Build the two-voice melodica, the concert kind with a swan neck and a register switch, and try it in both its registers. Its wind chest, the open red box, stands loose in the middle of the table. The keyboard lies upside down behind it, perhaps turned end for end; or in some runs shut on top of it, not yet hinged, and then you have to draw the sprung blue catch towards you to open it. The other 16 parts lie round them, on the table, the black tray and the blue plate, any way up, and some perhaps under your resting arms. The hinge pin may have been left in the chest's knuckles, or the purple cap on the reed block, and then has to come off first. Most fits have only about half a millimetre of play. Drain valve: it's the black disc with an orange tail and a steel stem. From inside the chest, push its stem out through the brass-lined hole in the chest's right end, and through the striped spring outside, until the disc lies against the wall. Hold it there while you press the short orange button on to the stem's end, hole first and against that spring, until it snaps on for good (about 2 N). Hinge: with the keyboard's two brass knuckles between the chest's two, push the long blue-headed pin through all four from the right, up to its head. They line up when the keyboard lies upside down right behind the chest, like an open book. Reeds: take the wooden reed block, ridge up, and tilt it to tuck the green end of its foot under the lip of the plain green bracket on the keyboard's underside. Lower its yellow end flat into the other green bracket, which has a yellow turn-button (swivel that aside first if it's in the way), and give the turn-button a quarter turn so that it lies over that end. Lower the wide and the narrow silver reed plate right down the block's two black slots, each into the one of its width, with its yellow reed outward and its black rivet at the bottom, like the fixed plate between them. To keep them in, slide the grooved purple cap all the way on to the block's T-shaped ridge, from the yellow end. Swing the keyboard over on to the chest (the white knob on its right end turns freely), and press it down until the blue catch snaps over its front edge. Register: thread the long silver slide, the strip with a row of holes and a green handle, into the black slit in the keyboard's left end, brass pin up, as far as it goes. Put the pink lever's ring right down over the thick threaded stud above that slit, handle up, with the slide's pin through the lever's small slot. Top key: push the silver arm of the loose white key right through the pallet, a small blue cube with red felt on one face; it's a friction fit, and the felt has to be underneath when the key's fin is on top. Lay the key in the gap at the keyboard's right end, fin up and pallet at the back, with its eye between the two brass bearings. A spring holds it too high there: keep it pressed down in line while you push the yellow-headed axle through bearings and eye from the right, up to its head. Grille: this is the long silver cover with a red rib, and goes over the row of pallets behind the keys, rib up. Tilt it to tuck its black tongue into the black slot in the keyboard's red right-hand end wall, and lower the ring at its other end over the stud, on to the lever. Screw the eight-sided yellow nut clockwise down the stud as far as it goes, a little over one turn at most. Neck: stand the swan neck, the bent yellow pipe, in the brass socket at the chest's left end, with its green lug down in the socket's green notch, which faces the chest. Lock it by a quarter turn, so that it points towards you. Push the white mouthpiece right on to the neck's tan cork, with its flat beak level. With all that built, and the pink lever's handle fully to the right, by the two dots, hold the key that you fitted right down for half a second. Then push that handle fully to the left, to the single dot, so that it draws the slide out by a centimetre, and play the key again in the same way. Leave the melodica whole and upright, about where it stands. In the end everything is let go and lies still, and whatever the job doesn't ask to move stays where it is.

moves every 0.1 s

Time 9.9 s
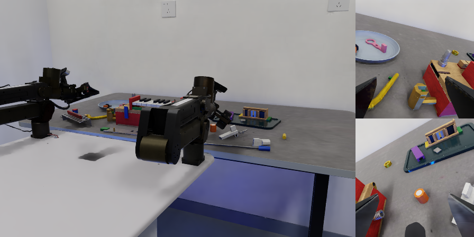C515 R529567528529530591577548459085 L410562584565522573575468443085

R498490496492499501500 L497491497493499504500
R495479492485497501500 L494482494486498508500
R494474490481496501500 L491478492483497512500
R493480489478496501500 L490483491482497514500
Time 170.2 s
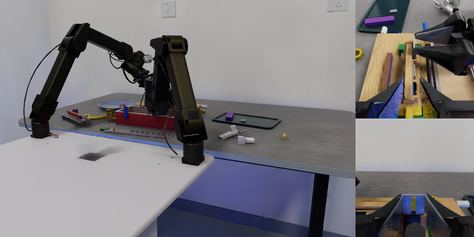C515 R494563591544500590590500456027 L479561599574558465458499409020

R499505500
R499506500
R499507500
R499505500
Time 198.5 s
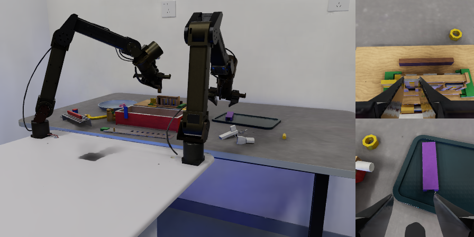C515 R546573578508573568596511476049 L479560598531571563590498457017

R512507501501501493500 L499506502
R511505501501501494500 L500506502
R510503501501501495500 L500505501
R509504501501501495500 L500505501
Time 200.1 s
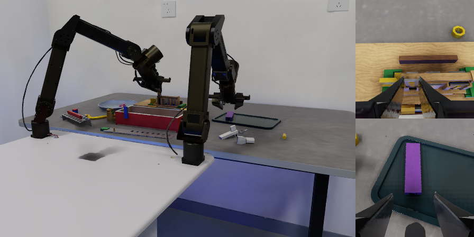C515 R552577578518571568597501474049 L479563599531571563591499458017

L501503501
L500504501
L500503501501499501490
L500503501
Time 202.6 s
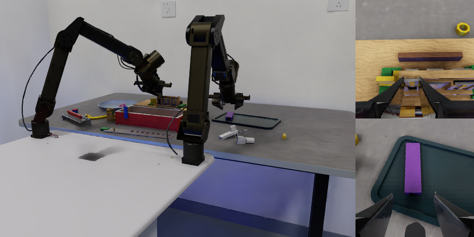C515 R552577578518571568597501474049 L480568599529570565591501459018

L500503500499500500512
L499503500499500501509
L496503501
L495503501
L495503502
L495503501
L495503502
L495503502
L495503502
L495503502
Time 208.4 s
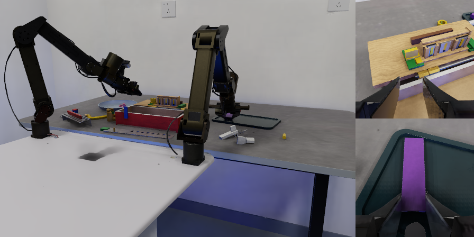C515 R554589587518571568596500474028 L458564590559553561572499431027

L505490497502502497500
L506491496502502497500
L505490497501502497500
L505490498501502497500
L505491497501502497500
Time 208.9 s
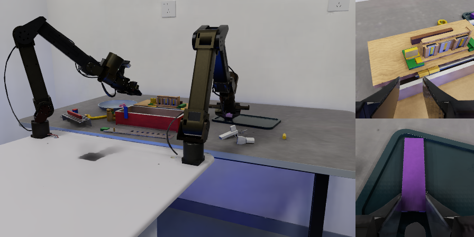C515 R554589587518571568596500474028 L458564590559553561572499431027

L506490497502502497500
L506490497502502497500
L505490497502502497500
L505490497502502497500
L505490497501502497500
R500489500 L501490499501501498500
R500478500 L496489500501501500500
R498468502501498500490 L491488501500501502500
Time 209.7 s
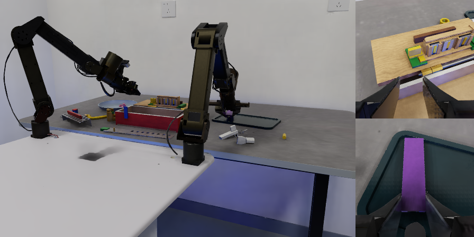C515 R554585586518572566596500474028 L455563591557555561573500431027

R495464504502496500490 L489488501500501503500
R485466505501492500490 L489490501499502503500
R476468507500488500490 L490491501499502503500
R472469508499486500490 L490490501499502503500
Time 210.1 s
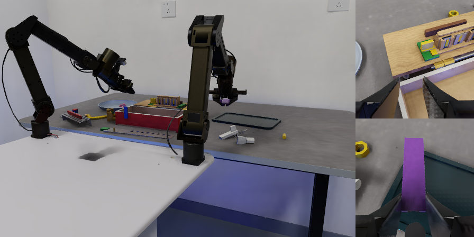C515 R549573587512573567599499483028 L449562593552560560574504432027

R470472508499485500490 L489489501499502503500
R467476509499484500490 L488489501499501503500
R469480508500485501490 L490490500499501502500
R467483508500484501490 L489490501499502502500
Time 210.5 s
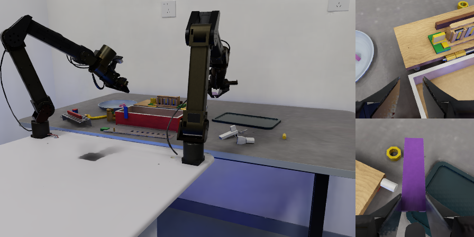C515 R538565590500575566600499501028 L443561594547565559575507434027

R465484509500483500490 L487489502498502502500
R469487509500485500490 L491489501499502501500
R469492509500484501490 L490490501499502502500
R466495509500483501490 L487490502498502502500
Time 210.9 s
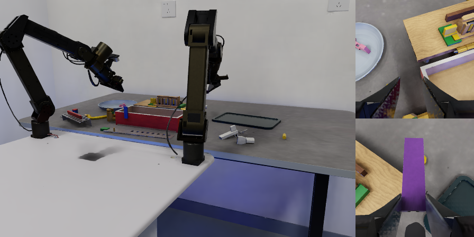C515 R526561592488576564598498521028 L436560596543570557575508434027

R470495508501485501490 L491490502499502501500
R468495509501485501490 L491490501498502501500
R465495510501483501490 L488489502497502501500
R469495508501485502490 L491489501
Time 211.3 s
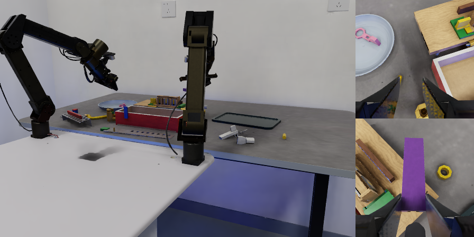C515 R514560595476577559592499539028 L429559598538575555576508435027

R468495508502484502490 L491490501499502501500
R465495510502483502490 L489490502498502501500
R468496508502485502490 L491490502498502500500
R467496507502485503490 L491490501498502500500
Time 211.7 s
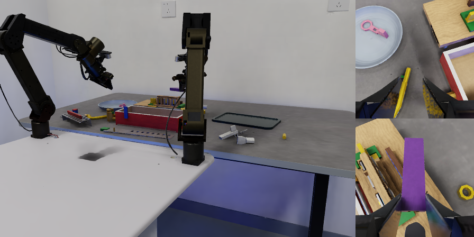C515 R503560598465577554584499555028 L423559599535578551576508436027

R464494509502483503490 L489489502498502500500
R468494508502485503490 L491490502499502500500
R466496506501484503490 L491490501498502499500
R464496508502483503490 L489490502497502499500
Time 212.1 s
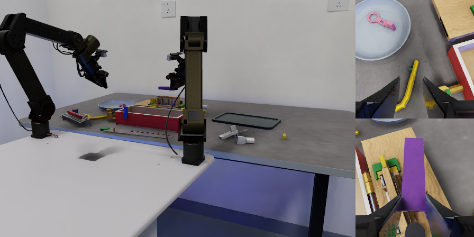C515 R492559601455576547572499570028 L417557601532582548577507437027

R467497506502485503490 L491490502
R466499505502485504490 L491491502498503499500
R466501507502484504490 L490490503498502499500
R467502506502485504490 L492490502499502499500
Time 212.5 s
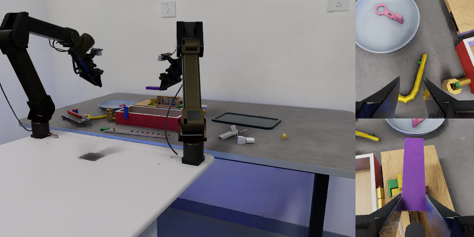C515 R480559603445574539558499582028 L411556603530585544578505438027

R471503504501487504490 L493491501498502499500
R476503504501489504490 L493491502498502498500
R479504503501490504490 L494491502499503498500
R482504502501492504490 L497491501500503498500
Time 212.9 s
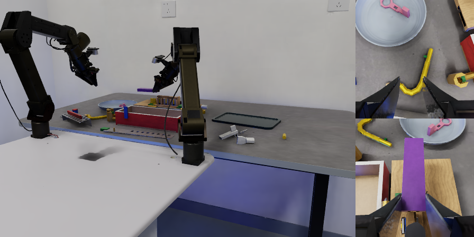C515 R473562605440573532547500588028 L406556604529587540579502438027

R488504502501495504490 L498491501500503498500
R493504501501497503490 L498491501500502498500
R495504502501498503490 L498492501501502497500
R495504503502498503490 L499492501501503497500
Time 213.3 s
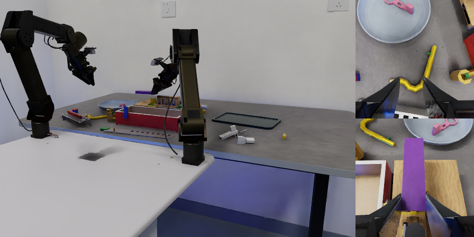C515 R471564605439573531545501589028 L403555605529588539579501439027

R494504503502498503490 L500491501501503498500
R494504502502498503490 L500491501500502498500
R494502502501498503490 L501492501501502498500
R495499502501498503490 L504493500502503497500
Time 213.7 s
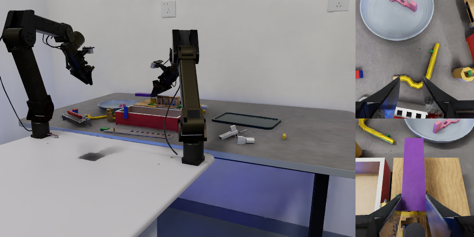C515 R471567605439573531545500589028 L400555605528589537580500440027

R496497502501498503490 L506493499502503497500
R496497501501498503490 L507493499502503498500
R496498500501498503490 L506493500503503498500
R496498500501499503490 L506493500503502498500
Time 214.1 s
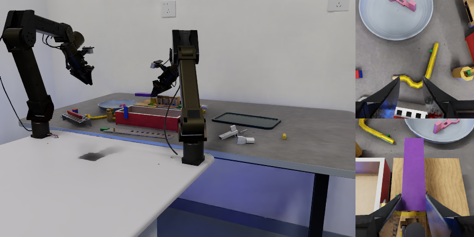C515 R471567605439573530544500590028 L400555605529589536579499439027

R496497501501499503490 L506493500503502498500
R496494502501499503490 L506493500503502498500
R496494503502499503490 L506493501503502498500
R496496501501499503490 L506493501503502498500
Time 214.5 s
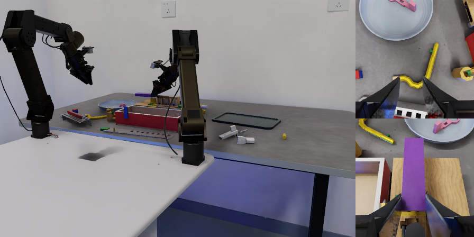C515 R471567605439573530544500590028 L400555605529588537579499439027

R496496501501499503490 L505493501503502498500
R496495502501499503490 L505493500502502498500
R496495502501499503490 L506493500502502498500
R496496501501499503490 L506493500503502498500
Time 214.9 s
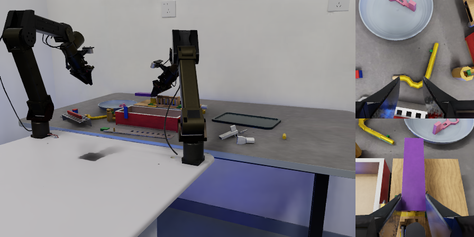C515 R471567605439573531544500590028 L400555605529589536579499439028

R496498500500499503490 L506493500503502498500
R496497501500499503490 L506493501503502498500
R496496501501499503490 L506493501503502498500
R496498501501499503490 L506493500503502498500
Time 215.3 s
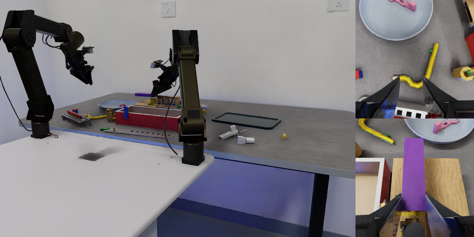C515 R471567605439573530544500590028 L400555605529588537579499439028

R496497501501499503490 L506493500503502498500
R496495502501499503490 L505493501503502498500
R496495502501499503490 L505494501502502498500
R496496501501499503490 L506494500502502498500
